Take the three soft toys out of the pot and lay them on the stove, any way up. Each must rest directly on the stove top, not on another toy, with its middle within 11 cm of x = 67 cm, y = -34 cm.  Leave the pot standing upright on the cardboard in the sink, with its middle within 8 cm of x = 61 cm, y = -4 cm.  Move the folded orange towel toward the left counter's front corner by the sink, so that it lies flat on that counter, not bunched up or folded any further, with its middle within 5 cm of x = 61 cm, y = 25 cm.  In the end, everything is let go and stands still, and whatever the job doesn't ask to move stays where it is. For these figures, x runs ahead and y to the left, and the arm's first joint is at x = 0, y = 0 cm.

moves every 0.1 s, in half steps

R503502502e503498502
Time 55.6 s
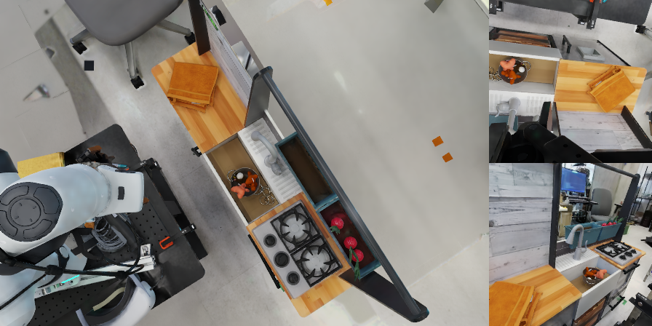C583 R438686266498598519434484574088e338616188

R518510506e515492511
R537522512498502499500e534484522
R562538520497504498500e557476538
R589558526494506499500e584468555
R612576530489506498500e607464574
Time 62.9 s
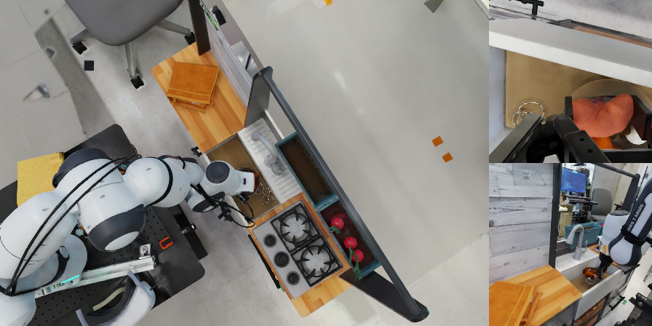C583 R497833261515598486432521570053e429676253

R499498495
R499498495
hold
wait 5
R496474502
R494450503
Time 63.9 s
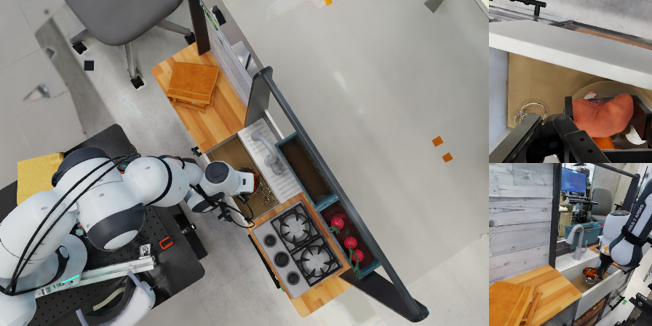C583 R497832260516598485432522570053e428675254

R495422497
R497400489
R510386459
R521382431
R537390408499498506490
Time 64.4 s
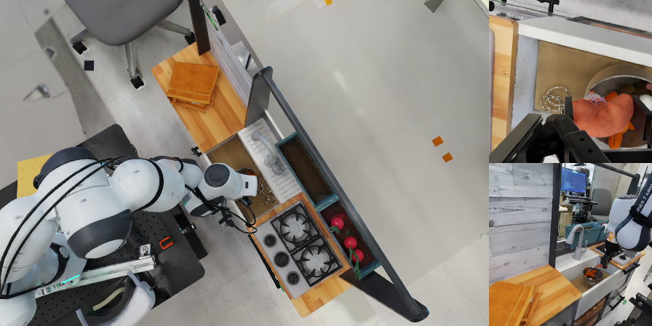C583 R501816255518597485434523571053e426663250

R548398396499498509490
R556426403500494504490
R560452417499492502490
R558474432500490500490
R559492442500490500490
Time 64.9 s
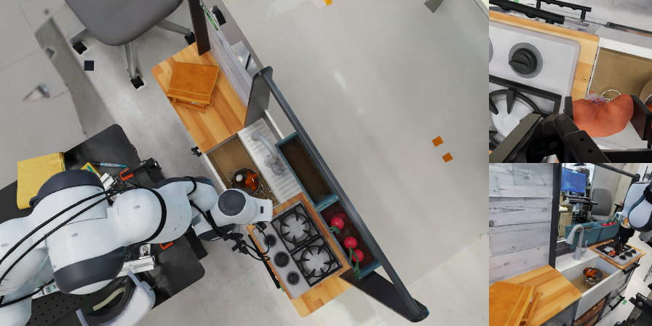C583 R512804237519597484433524571053e429655238

R570500448501488498490
R579504447500488496490
R564508465499490497490
R568514463499490497490
R573516461500490496490
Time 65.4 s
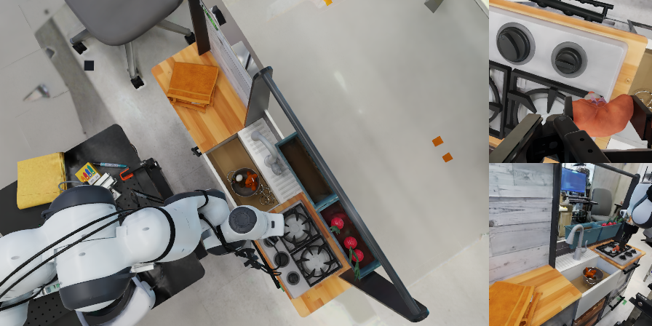C583 R522803227522596485432527568053e433657231

R583516453500490496490
R568516463500492496490
R572516456500492496490
R574516455500490496490
R585516450500490496490
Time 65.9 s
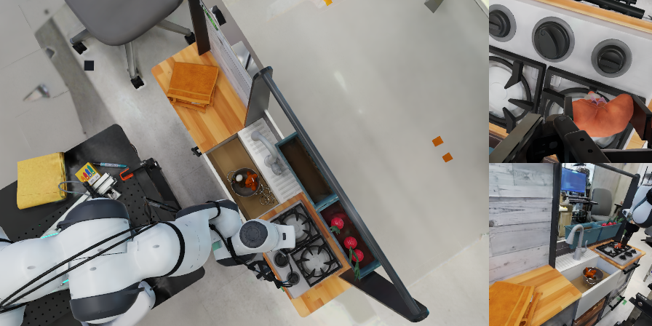C583 R533803218526595485431529567053e436661225

R569516461499492497490
R572516456499492497490
R575518454499490497490
R574516455499490497490
R573520454499492497490
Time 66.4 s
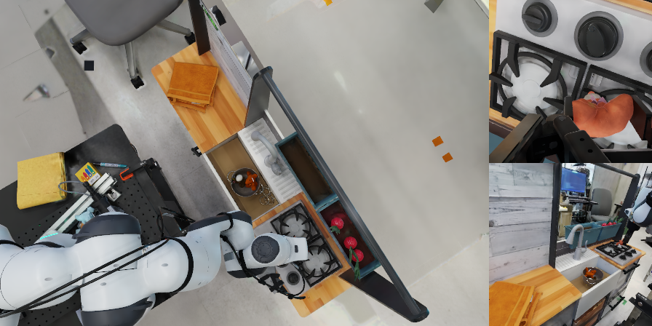C583 R543803209530594486431532565053e440667219

R567526456499492497490
R561534462499494497490
R558540467
R552546470
R550548473
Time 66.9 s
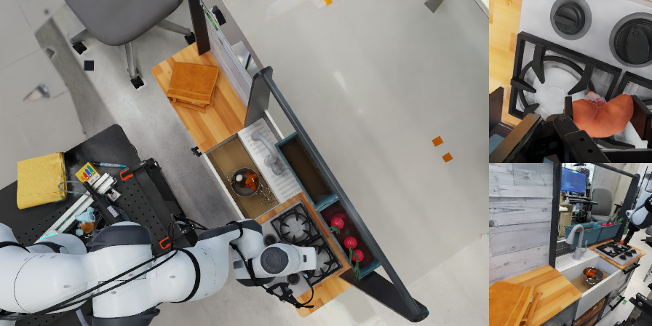C583 R551807202532594486431533564053e442675214

R539538481
R530526488
R523516492
R518510497
R515508497501496503522
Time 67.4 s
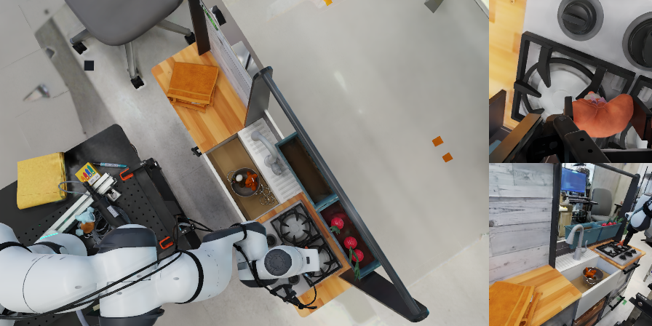C583 R554810200532594486430534564053e443680212

R514508496501496503522
R513508494501496503522
R508506493499498502515
R506506497500498500505
R502504501
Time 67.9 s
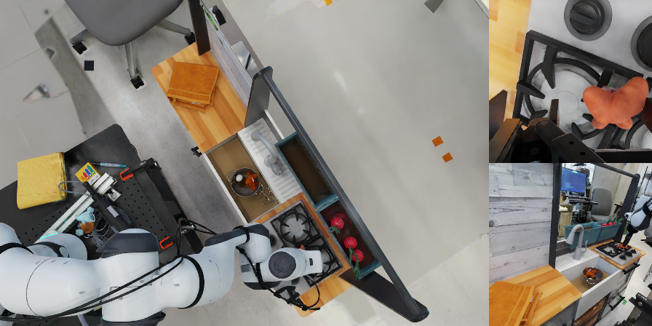C583 R555811199531594486429533562076e444682210

R500502504
R498498503
R499496502
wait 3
R489474503
R480452507
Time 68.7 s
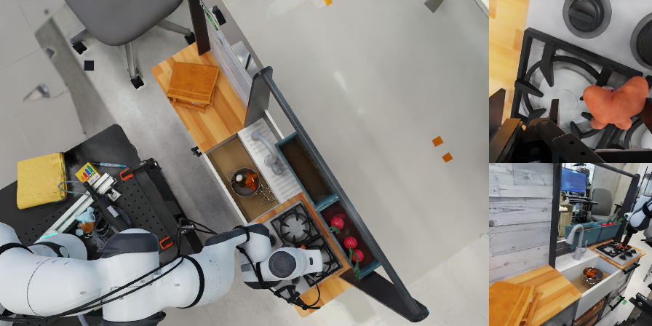C583 R556811200531594487429533562075e443681210

R450424503
R418404501
R389394496
R367390490
R385416491
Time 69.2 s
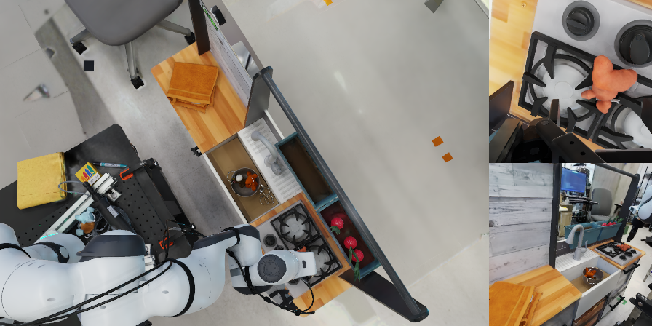C583 R547798200533594487428533561075e440666210

R395430490
R407442493
R430460494
R450470494
R465478496
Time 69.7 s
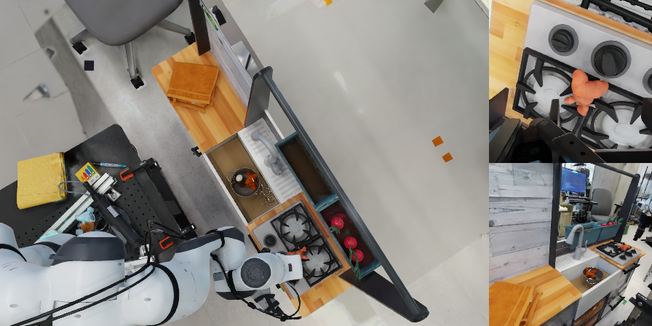C583 R537791199531594488428532561075e435654211

R477484496
R481486496
R484486495
R486486496
R489490498
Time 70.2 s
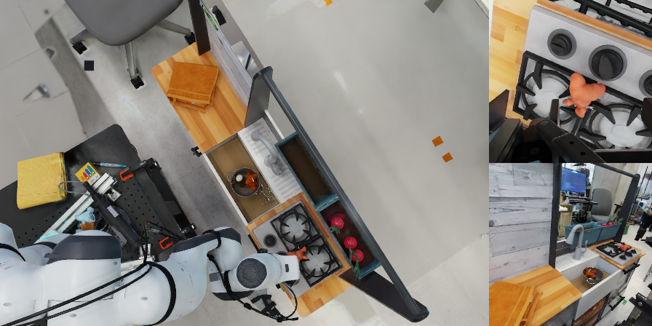C583 R534790199531594487428533561075e434652211

R496492500
R497498501
hold
R503504499
R503504499
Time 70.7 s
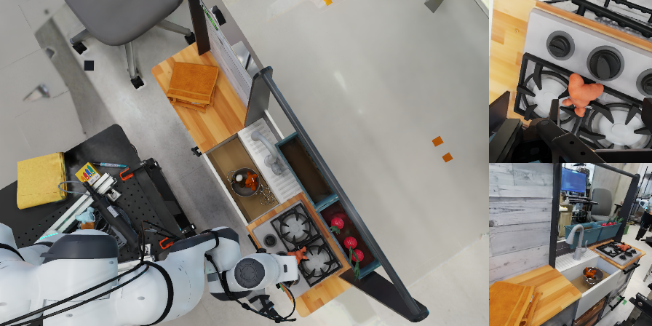C583 R533789199531594487429532562075e433651212

R504504500
R504504500
R504504500
R504504500
R504504500
R504504500
R501522531505506503500e507514508
R487566615519516511500e519538527
R457626727535532523500e532572553
R462614705532528521500e529568549
R429644766540540530500e533592567
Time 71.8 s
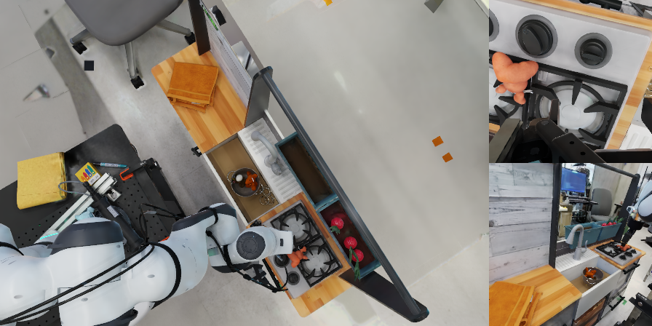C583 R527801225523597497435518574075e435657218

R450602679530532524500e525572545
R417616723537540535500e522586550
R397612734537544540500e518590552
R420584682529534533500e513570538
R436564643522528526500e509560533
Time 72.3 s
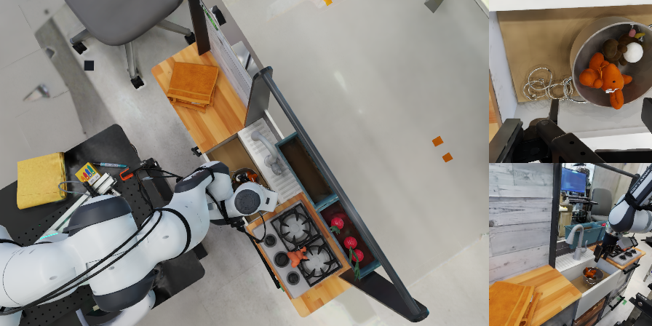C583 R509821265505599513452491587075e438669228

R471536574513518517500e507538516
R491518532509512512500
R503506511507508508500
R503500506505506507500
R500500507505504507500
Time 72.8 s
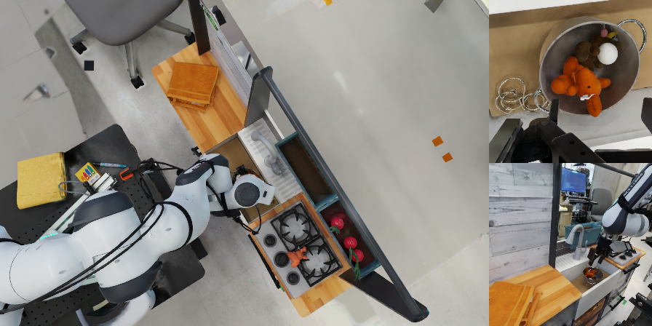C583 R507824271502599516457486589075e439673230

R498502508503504506500
R498502508504502505500
R499502506
R499502506
hold
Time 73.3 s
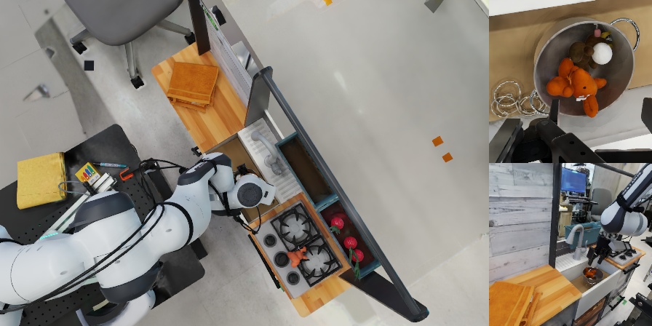C583 R507824272500598518460484590075e439673230

hold
hold
hold
hold
hold
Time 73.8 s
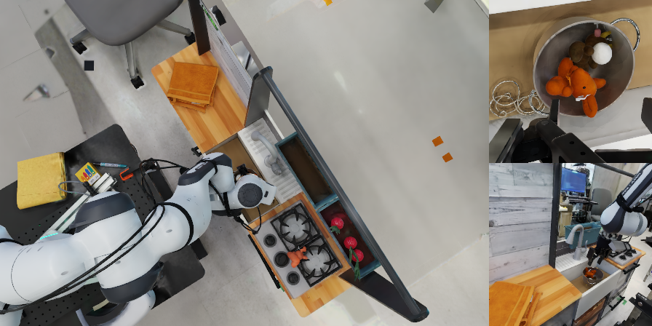C583 R507824272500598518459483589075e439674230

hold
R517510507501494498460
R534522517503488499460
R542532524503484499460
R543542525504484498466
